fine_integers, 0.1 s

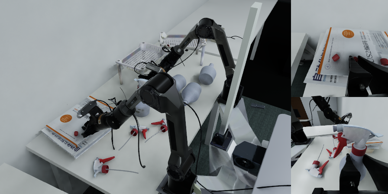R 339 -5 121, 12 95 -28, 99 -13 1, 35. L 430 281 88, 80 2 -60, 1 -100 -1, 15. Camera -174 795 834, 41 -67 -62, -85 -52 0
33888,-543,12064,-15218,-13503,-11475,3492,43045,28130,8761,-27971,-96,-13945,1514

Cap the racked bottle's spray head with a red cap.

34117,-541,11666,-15333,-13545,-11473,1960,43046,28028,9369,-27983,-78,-13961,754
